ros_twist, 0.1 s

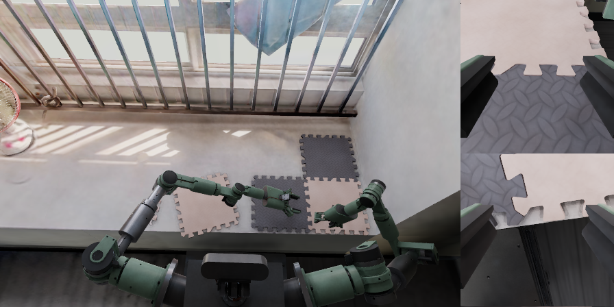R 291 -407 85, 4 22 -98, -22 -95 -22, 60. L 375 -296 89, -2 -87 -49, -100 1 2, 59. Camera -107 -1 1380, 51 3 -86, 4 -100 -1

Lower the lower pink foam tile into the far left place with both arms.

right_twist: {linear: {x: 0.046, y: 0.087, z: 0.082}, angular: {x: 0.42, y: -0.07, z: -0.39}}
right_gripper: {position: 0.060}
left_twist: {linear: {x: -0.015, y: 0.104, z: 0.080}, angular: {x: 0.00, y: 0.00, z: 0.00}}
left_gripper: {position: 0.060}
